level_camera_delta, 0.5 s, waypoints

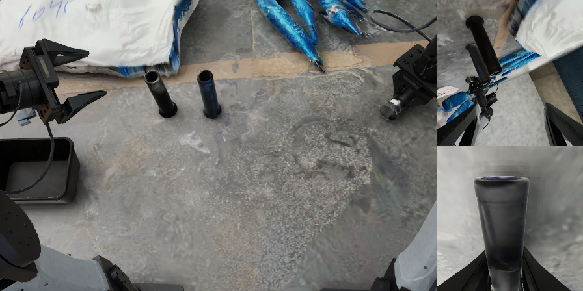R 311 670 380, -11 99 -4, 63 4 -78, 30. L -255 509 354, 69 50 52, -37 -38 85, 70. Camera 690, -7 91 40, 100 8 0

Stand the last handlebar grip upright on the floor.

R419434522565450509485 L500500500500500500501
